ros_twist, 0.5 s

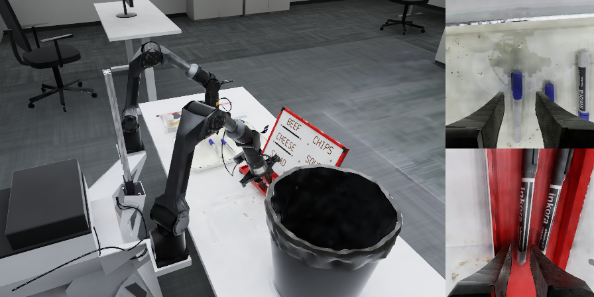R 384 -131 29, 36 -1 -93, 92 14 36, 22. L 321 230 60, -2 0 -100, 100 -2 -2, 35. Camera -132 -993 840, 32 77 -55, 92 -38 -1

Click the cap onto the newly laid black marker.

right_twist: {linear: {x: -0.003, y: 0.001, z: 0.012}, angular: {x: 0.00, y: 0.00, z: 0.00}}
right_gripper: {position: 0.022}
left_twist: {linear: {x: 0.000, y: 0.000, z: 0.000}, angular: {x: 0.00, y: 0.00, z: 0.00}}
left_gripper: {position: 0.036}
